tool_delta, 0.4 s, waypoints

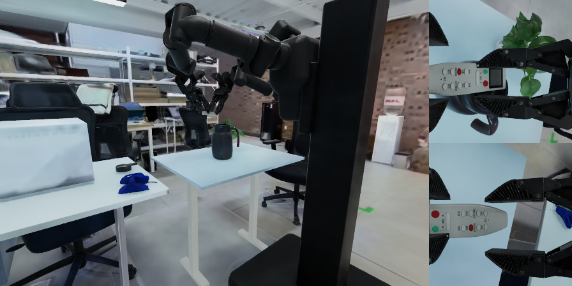R -10 78 1280, -36 81 -47, -79 0 61, 39. L -57 72 1231, 41 74 53, 80 0 -60, 62. Camera 354, 0 20 98, 100 0 0

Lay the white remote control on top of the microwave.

R509506505500500499485 L504499504500500500496
